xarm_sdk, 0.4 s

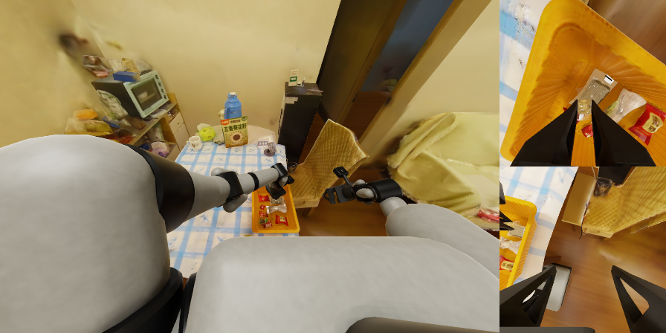R 429 -331 148, 48 13 -87, 26 -97 0, 89. L 482 -79 41, 8 -14 -99, -87 -49 0, 20. Base. Camera 66 61 711, 69 0 -72, 0 -100 0
right.set_servo_cartesian([429.3, -331.4, 147.9, -179.9, -30.0, 14.8])
right.set_gripper_position(842)
left.set_servo_cartesian([481.9, -79.2, 41.4, -179.9, -9.3, -61.0])
left.set_gripper_position(193)
base.move(0.0, 0.0, 0.0)

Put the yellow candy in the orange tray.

right.set_servo_cartesian([429.4, -331.4, 147.9, -179.9, -30.1, 14.8])
left.set_servo_cartesian([476.2, -86.3, 54.7, -181.1, -10.4, -60.8])
left.set_gripper_position(361)
